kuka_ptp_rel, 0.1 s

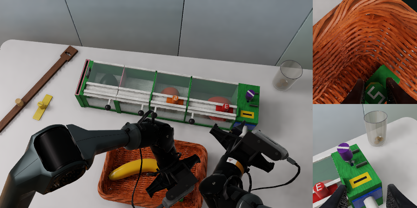R joints 54 91 -32 96 -63 -33, 314 -233 189, 82 -36 -44, -46 -88 -13, 36. L joints -50 133 -81 -35 50 108, 170 -83 39, -37 -33 -87, -67 74 1, 17. Camera 20 -35 939, 41 5 -91, 12 -99 0

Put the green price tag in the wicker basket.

R: GRIP(36.5)
L: GRIP(11.9)
